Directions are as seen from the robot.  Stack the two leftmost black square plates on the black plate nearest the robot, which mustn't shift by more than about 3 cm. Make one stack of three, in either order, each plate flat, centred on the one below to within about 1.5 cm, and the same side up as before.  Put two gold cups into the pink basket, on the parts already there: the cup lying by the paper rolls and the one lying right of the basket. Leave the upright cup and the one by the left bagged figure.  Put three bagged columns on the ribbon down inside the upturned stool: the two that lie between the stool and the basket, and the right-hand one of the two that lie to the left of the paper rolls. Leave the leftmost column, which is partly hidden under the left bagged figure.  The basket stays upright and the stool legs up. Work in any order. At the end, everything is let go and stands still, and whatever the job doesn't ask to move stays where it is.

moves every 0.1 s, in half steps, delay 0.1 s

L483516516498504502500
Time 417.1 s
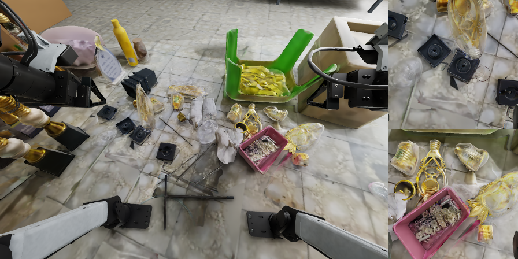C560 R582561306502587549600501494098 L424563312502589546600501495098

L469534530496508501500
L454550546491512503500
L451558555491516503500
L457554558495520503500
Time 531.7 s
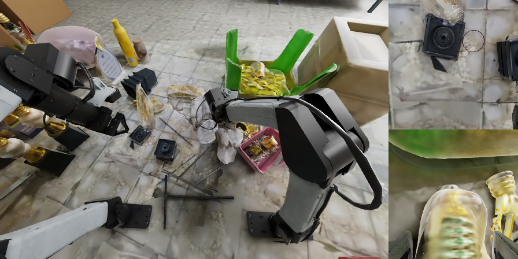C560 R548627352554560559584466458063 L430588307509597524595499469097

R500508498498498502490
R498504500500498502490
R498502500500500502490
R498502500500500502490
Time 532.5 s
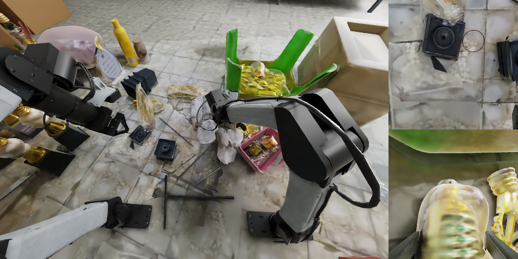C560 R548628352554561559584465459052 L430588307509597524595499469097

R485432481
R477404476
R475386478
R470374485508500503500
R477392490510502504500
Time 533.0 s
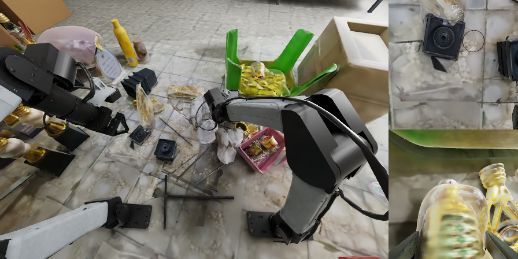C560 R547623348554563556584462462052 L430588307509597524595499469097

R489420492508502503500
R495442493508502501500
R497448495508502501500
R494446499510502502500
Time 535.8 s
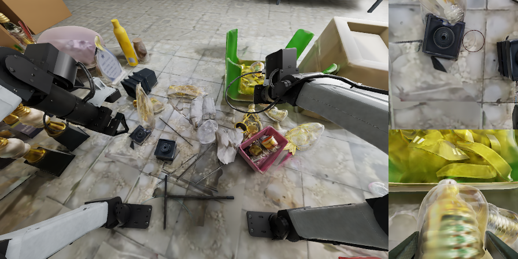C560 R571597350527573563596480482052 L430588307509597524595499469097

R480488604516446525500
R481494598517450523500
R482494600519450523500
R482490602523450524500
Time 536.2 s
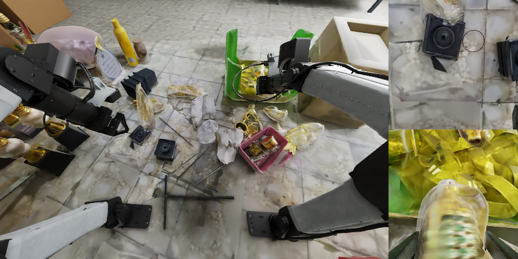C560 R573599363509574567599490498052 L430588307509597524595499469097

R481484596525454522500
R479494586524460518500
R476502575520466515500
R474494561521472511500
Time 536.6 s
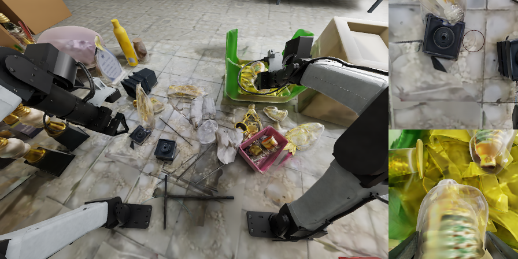C560 R574602374494572569599497511052 L430588307509597524595499469097

R478500553519478509500
R483500546517482507500
R484500548517484507500
R486496540517484507500
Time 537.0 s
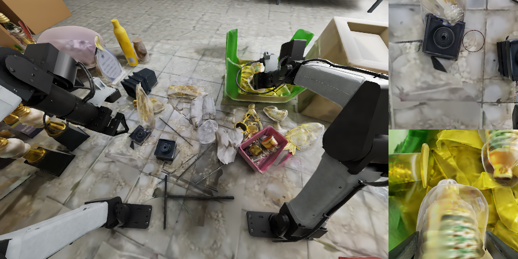C560 R572606379490571569599499516052 L430588307509597524595499469097

R484494536517486507500
R485492534517486505500
R484492536517486505500
R482494536517486505500
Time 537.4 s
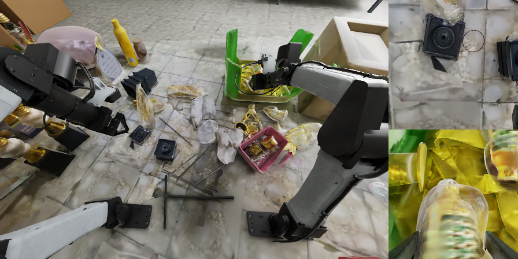C560 R572609381489571569599499516052 L430588307509597524595499469097

R483494534517486505500
R481492533517486505500
R481494531515486506500
R482494527513486506500
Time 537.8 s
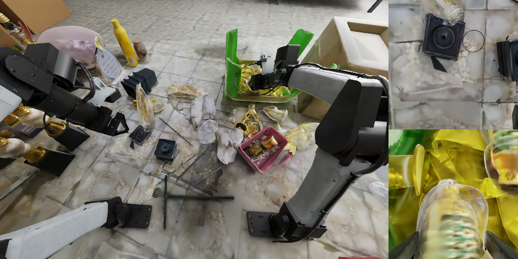C560 R572611383489570571599499516052 L430588307509597524595499469097

R482494524511486506500
R481492519511486506500
R481492519511486506500
R481492517511486506500
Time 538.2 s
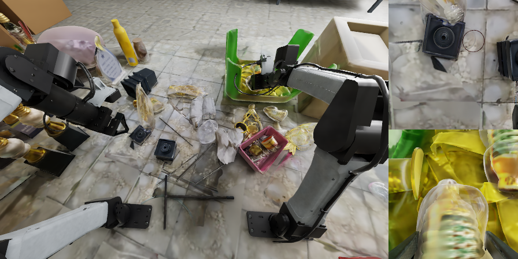C560 R573611384489570571599499516052 L430588307509597524595499469097

R481492517511486506500
R481492515509488505500
R484494512507490505500
R491494507506494503500
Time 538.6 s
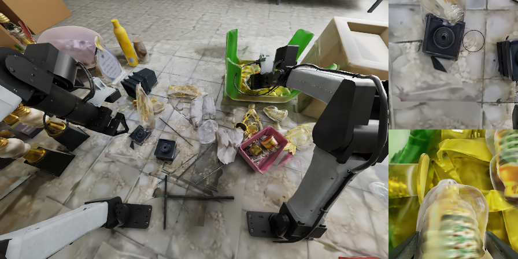C560 R571611386485567573598500520052 L430588307509597524595499469097

R495494503
R498496502
hold
hold
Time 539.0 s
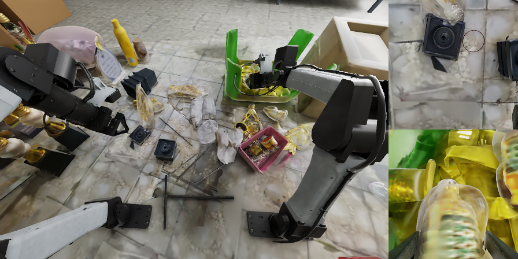C560 R570610387483566574597500522052 L430588307509597524595499469097

hold
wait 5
R503502496
R502502498498502500526
R502502498498502500526
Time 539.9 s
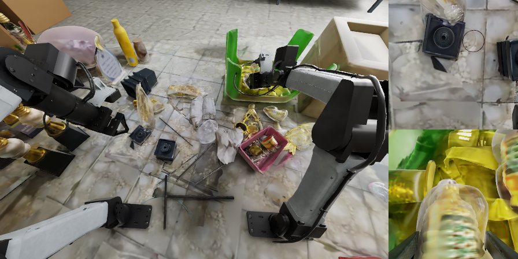C560 R570610387483565574597500522056 L430588307509597524595499469097

R502502498498500500516
hold
hold
hold
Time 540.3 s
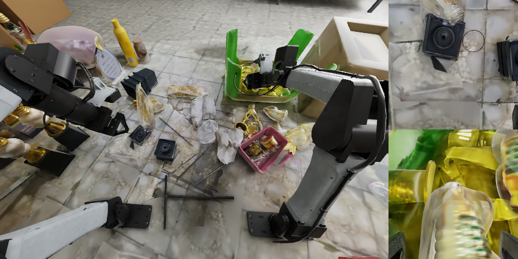C560 R570610387483565574597500522076 L430588307509597524595499469097

R502482486
R506462477
R508442465
R511422455
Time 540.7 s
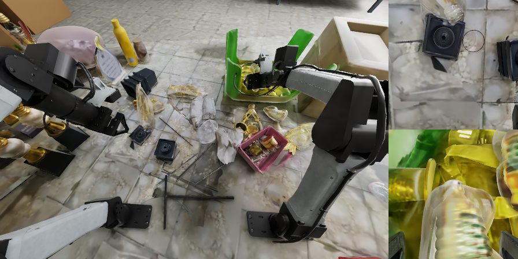C560 R570610386483566573597501522076 L430588307509597524595499469097

R514404448
R519400442
R526424427500492500500
R530448412496484499500
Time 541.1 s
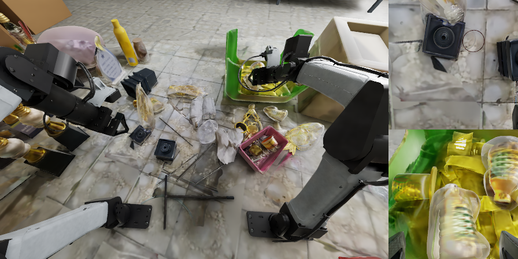C560 R572599381484565574598500522076 L430588307509597524595499469097

R534476398494476501505
R535488394494472501505
R526490399496468501500
R521492402498464500500
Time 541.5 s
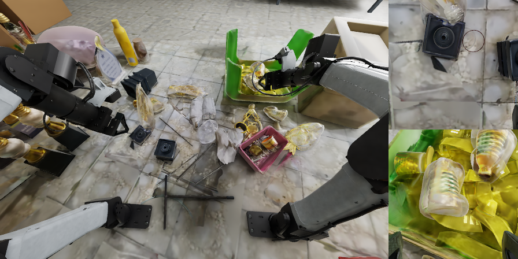C560 R580597369479567571596500528081 L430588307509597524595499469097

R517496403500462502500
R517500402500462502500
R525502407501462504500
R530500412503462505500
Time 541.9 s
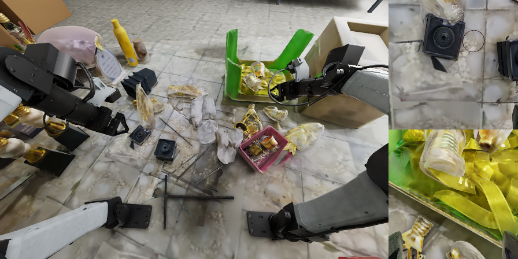C560 R587599357471569567592500540081 L430588307509597524595499469097

R531500416503462505500
R532504422503462507500
R529504430503464509500
R523504445502466510500
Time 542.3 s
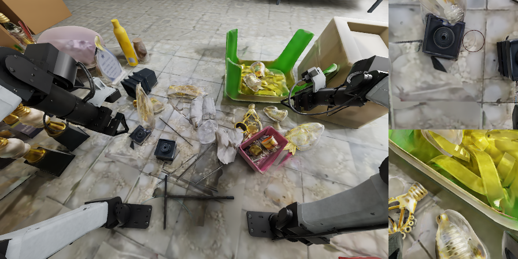C560 R598601346464568564586498551081 L430588307509597524595499469097

R517506456500470510500
R499506465500476512500
R495504467498478512500
R494500471498482514500
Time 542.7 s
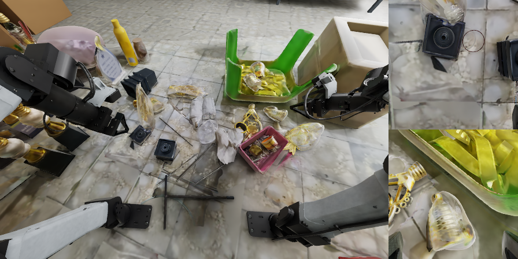C560 R604602342458568561580496560081 L430588307509597524595499469097

R500498474498484514500
R500500474498488514500
R496500473498490514500
R494498475498490516500
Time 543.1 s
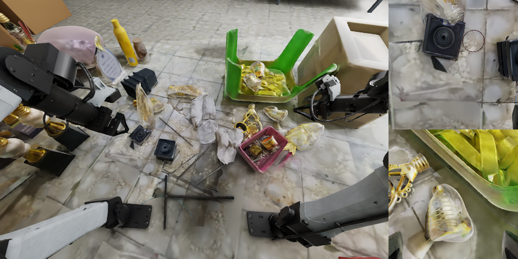C560 R607603340455568558576495565081 L430588307509597524595499469097

R495498477498490516500
R495498479498492516500
R489498480496494516500
R484496483496494516500
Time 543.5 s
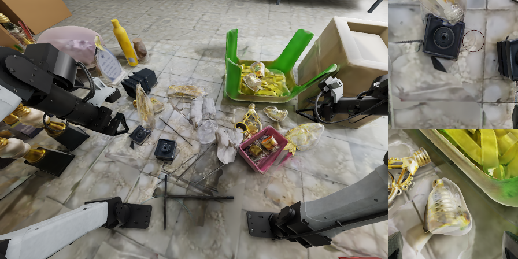C560 R609604338453568557574494567081 L430588307509597524595499469097

R482492487498496516500
R484494487498496516500
R484494487496498516500
R485496490496498514500
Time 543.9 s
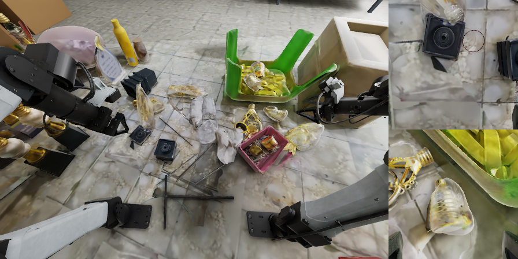C560 R608603337452567556573495568081 L430588307509597524595499469097

R489496492496500512500
R493498493497500508500
R497498495
hold
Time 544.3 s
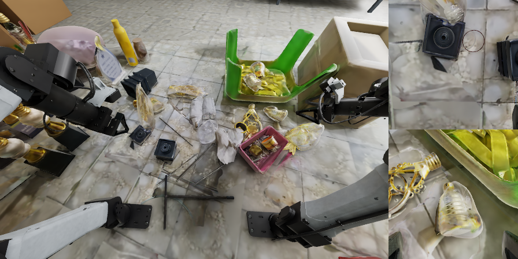C560 R607603336448565555573500569081 L430588307509597524595499469097

hold
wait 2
R494524513
R488548526500496498500
R480572537
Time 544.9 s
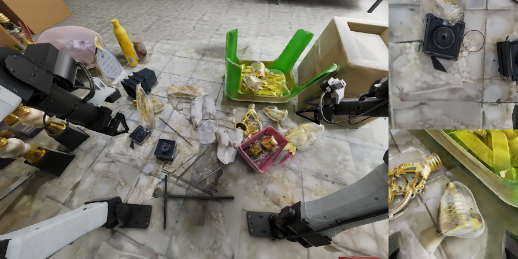C560 R607603336447565555573501569081 L430588307509597524595499469097

R473592542500494500500
R475572532
R481564531
R481558529
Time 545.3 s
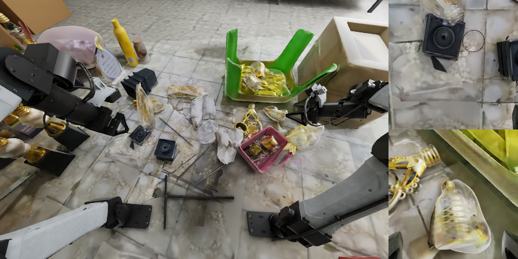C560 R604614341445565553570502571081 L430588307509597524595499469097

R477566531
R471576532
R473566528
R482552524
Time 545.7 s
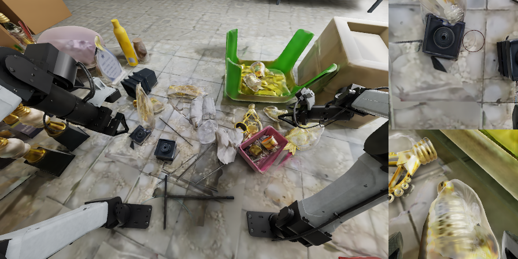C560 R600622345444564552570502571081 L430588307509597524595499469097

R489538519
R492532515
R493530509499502496495
R491526505496502497495
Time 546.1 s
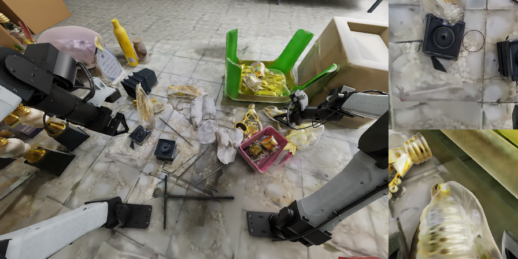C560 R599626347445564554570501571080 L430588307509597524595499469097

R492524501496502497490
R494520499496502497490
R494520499499502496490
R494520499497502495490
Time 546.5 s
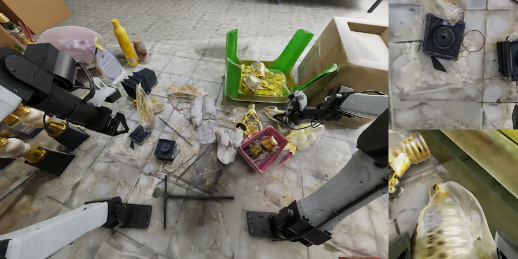C560 R599627348445564554570501571067 L430588307509597524595499469097

R494516499496502497490
R498508502499500496490
R498510500499500496495
R500510498497500495490
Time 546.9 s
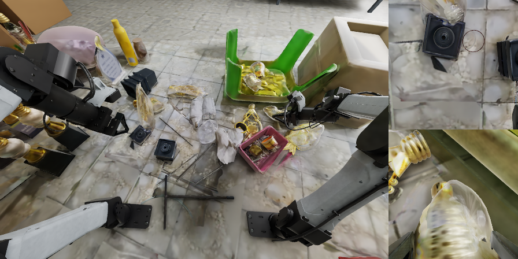C560 R598627348445563554571501571061 L430588307509597524595499469097

R501510496497500495490
R501510494496500497495
R499510494496500497495
R504490490496500497495
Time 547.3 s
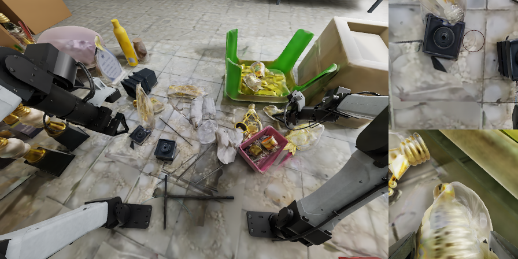C560 R598627349445563555571501571059 L430588307509597524595499469097

R508470485496500497505
R516442478
R522414473
R525398471
R529384472501500496505
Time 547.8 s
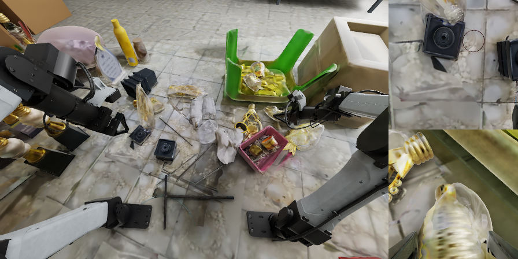C560 R598626347445565552570503571055 L430588307509597524595499469097

R523396481507500497505
R514416486509500497500
R500500500500500500505
R500500500
